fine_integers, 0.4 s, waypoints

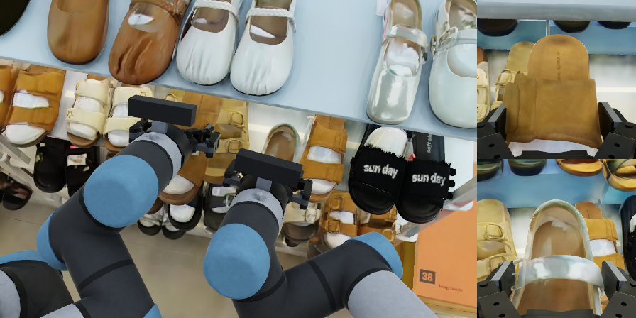R 393 17 555, 71 -9 -69, -10 -99 3, 69. L 429 179 576, 67 -4 -74, -1 -100 4, 69. Camera 114 24 1300, 35 7 -93, 20 -98 0
39325,1700,55550,28273,-1241,11983,6934,42875,17930,57638,28910,51,11131,6898

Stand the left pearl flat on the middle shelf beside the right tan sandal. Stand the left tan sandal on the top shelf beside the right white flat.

49786,1250,44136,29220,765,12123,2965,42841,18074,57791,28912,101,11121,2998
